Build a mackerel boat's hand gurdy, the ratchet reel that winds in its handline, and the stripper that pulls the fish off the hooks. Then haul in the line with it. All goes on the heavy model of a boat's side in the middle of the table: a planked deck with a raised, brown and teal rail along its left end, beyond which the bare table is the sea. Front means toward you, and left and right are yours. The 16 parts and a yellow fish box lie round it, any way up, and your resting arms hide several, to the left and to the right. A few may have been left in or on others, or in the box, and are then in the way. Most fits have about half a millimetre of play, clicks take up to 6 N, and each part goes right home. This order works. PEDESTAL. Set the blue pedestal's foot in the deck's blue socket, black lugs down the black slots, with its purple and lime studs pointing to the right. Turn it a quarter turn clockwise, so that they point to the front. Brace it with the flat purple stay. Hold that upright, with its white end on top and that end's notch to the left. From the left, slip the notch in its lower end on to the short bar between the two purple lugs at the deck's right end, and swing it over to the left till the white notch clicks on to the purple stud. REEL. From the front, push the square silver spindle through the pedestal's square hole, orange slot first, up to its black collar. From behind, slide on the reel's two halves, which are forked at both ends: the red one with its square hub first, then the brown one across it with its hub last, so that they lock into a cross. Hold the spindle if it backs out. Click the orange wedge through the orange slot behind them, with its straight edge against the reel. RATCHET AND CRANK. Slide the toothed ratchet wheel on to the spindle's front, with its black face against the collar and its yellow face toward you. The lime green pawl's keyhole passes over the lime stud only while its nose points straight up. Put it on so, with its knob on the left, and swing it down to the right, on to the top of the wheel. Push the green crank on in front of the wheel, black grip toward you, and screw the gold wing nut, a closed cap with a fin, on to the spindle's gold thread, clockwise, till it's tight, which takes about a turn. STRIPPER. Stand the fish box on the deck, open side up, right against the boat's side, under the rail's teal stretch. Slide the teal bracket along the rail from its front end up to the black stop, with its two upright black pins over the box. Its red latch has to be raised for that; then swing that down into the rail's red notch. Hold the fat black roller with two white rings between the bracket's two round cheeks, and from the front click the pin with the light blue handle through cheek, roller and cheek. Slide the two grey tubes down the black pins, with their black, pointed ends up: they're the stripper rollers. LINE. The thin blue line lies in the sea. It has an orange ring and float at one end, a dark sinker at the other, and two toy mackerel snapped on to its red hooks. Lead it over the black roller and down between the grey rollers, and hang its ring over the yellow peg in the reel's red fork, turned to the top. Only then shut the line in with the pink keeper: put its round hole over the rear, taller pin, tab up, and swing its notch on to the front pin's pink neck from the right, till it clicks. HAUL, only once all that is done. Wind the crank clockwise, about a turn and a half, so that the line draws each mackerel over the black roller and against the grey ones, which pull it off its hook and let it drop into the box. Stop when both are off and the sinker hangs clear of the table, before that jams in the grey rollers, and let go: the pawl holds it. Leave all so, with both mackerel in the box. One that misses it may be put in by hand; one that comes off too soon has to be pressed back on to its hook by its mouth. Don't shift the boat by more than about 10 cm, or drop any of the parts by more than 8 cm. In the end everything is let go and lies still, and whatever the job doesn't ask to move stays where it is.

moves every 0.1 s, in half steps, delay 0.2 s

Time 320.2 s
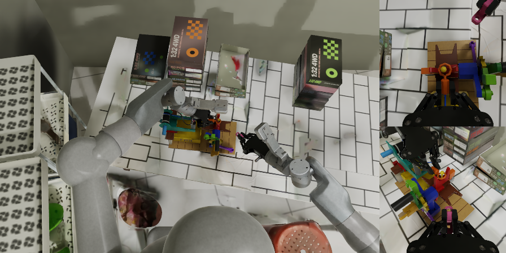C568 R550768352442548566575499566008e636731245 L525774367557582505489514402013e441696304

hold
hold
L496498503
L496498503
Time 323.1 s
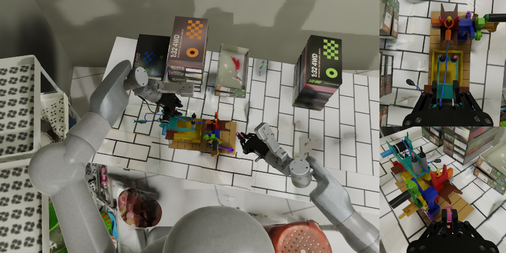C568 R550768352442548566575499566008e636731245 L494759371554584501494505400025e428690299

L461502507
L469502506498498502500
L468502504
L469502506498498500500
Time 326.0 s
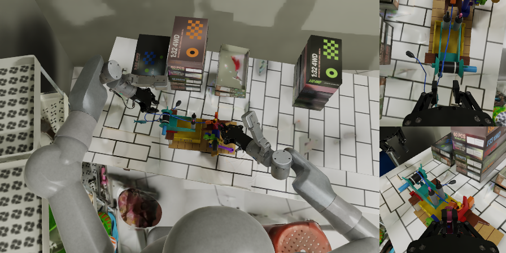C568 R529761359435538566575520562007e629733261 L474760374552586500499500400025e426690298

R403476517490500499493e452452595
R417488515491502491493e450436591
R435496515494504485493e449424584
R456504518495506478493e449414573
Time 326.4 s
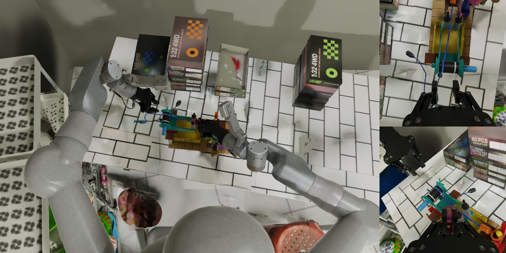C568 R509758362435542563575529559007e620727279 L474760374552586500499500400025e426690298

R479506523497510474493e450408561
R502502528500512472493e452408547
R520500532504514471493e456412534
R531496536506516473493e461420523
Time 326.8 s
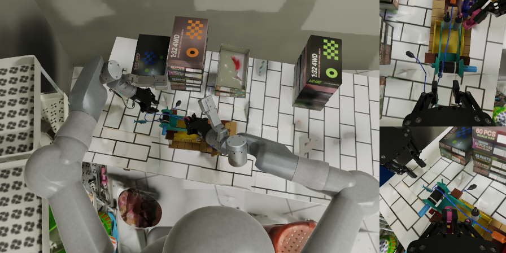C568 R502761365446555564582521553007e611711292 L474760374552586500499500400025e426690298

R535494534505514475493e468434516
R532492528504512481493e475448509
R521492519505508489493e486468504
R509494509503502496493e496486501
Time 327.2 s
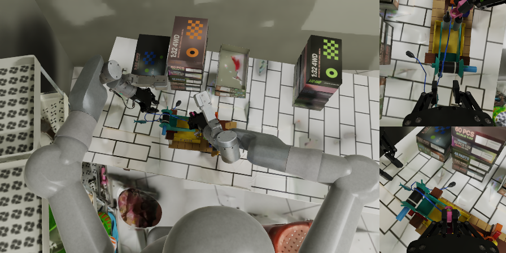C568 R507761370463562569590504544008e604697297 L474760374552586500499500400025e426690298

R504496503
R504498503
R504500503
R504500503
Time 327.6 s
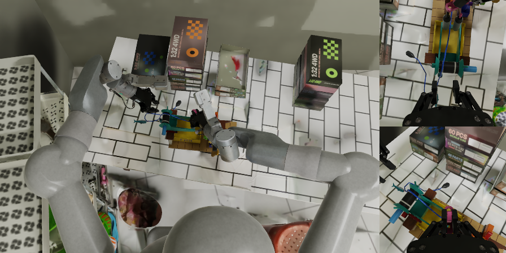C568 R509760371466562571590501543008e602694297 L474760374552586500499500400025e426690298

R504500503
R504498503
hold
hold
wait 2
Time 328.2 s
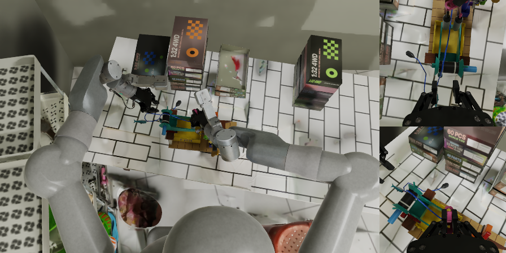C568 R509760372466562571590501543008e602694297 L474760374552586500499500400025e426690298

R500508500
R502516500498502502493
R500520498
R498518498
R498514498
R498512498
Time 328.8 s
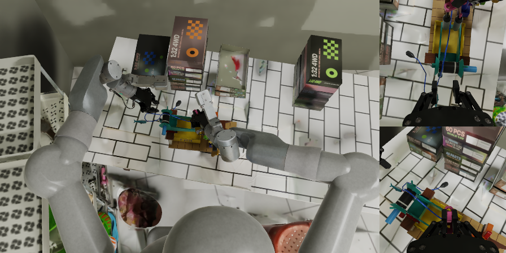C568 R510763372466562571591502542008e602695298 L474760374552586500499500400025e426690298

R498512498
R498512498
R496512497
R498510498
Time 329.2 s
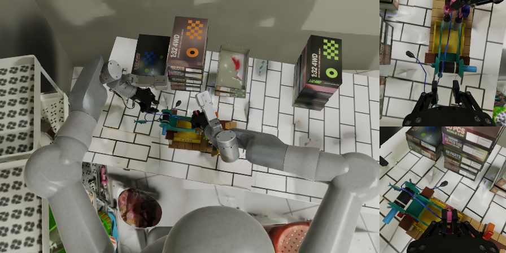C568 R510765372466562571591502542008e602696298 L474760374552586500499500400025e426690298

R498506498
hold
hold
hold
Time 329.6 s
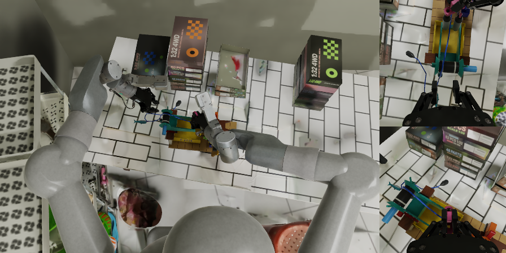C568 R510766372466562571591502542008e602696298 L474760374552586500499500400025e426690298

R498506498
R498512500
R500512500
R500514498
R500514498
R500512498
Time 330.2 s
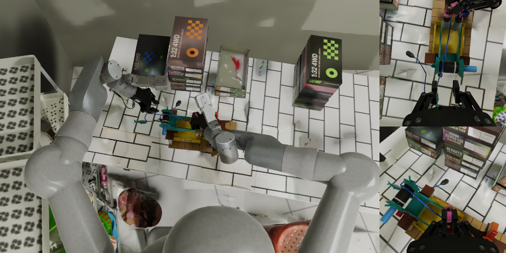C568 R509768372466562571591502542008e601697298 L474760374552586500499500400025e426690298

R498506500
hold
hold
hold
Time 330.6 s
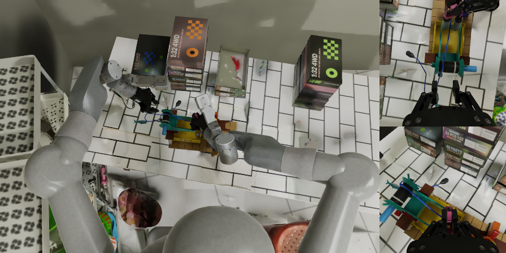C568 R510769372466562571591502542008e601698299 L474760374552586500499500400025e426690298

R498500498498512500493
R498500498498524500493
R496500499500528500493
R496500499500528500493
R496500499500528500493
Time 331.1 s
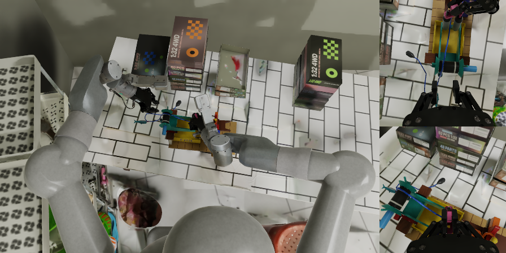C568 R510769372474562574595502531007e597699300 L474760374552586500499500400025e426690298

R496500499500528500493
R496500499500526500493
R496500501498526500493
R496500501498524500493
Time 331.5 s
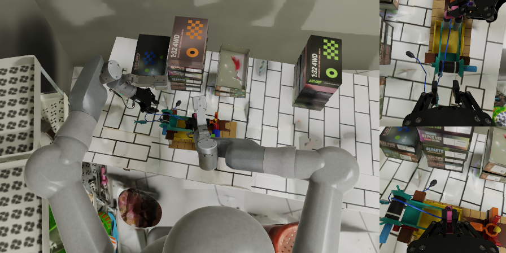C568 R509769372490562578599502511008e589701303 L474760374552586500499500400025e426690298

R494500501500522500493e457494508
R494500501500520502493e457490508
R494500501500520500493
R496500499500512500493
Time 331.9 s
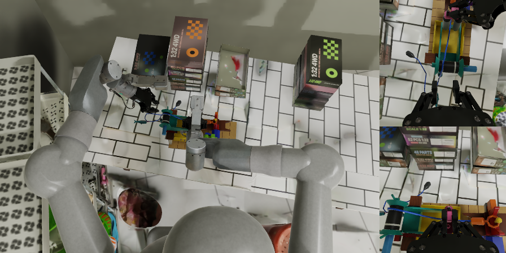C568 R509769372503563578600502494008e581702305 L474760374552586500499500400025e426690298

hold
hold
hold
R498500500500498500517
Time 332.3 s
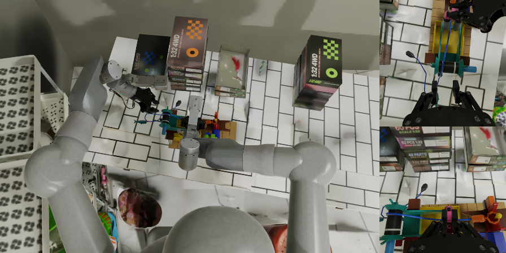C568 R508769372509563577599502487007e577702305 L474760374552586500499500400025e426690298

R498500500500498500517
R500500500500500500514
hold
hold
hold
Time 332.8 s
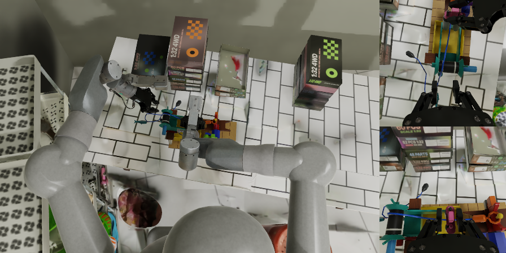C568 R508769372508563577599502487023e577702305 L474760374552586500499500400025e426690298

hold
R503478477502500502500
R504456455503500506500
R517460447509498519500
R534476449512496531500
R549496447512496533500e590478476
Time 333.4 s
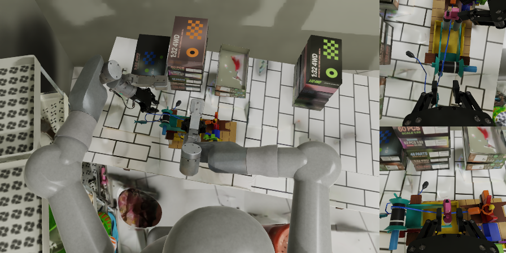C568 R509764366506561579599507487023e581700304 L474760374552586500499500400025e426690298

R551500447515496534500e583476471
R552494449516494532500
R551498447514494532500
R553502444513496535500
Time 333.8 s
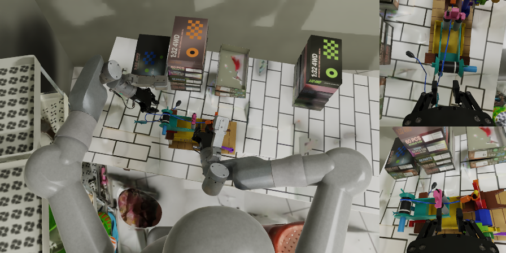C568 R517762356489551585594532493023e597697300 L474760374552586500499500400025e426690298

R553504442511498535500e584528446
R551506445511498535500e583540438
R549506445510498533500
R544516452508502533500
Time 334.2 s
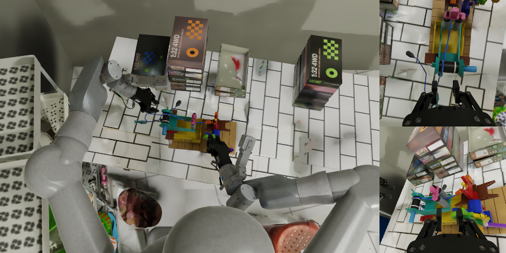C568 R526759346474536590583556502023e614702290 L474760374552586500499500400025e426690298

R531518460508506533500e545570442
R516526470504510532500e521582459
R509532477503514534500
R494532485503516534500
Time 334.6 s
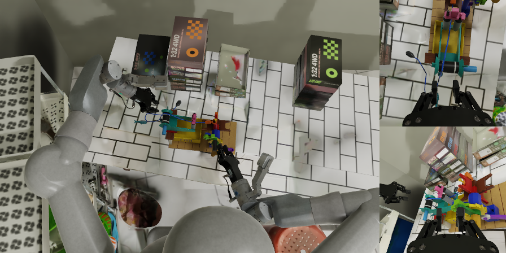C568 R532760338468520593567574507023e624715279 L474760374552586500499500400025e426690298

R490542487498520533500
R487544490496520531500
R487540490496518527500e464612424
R489532491497514521500
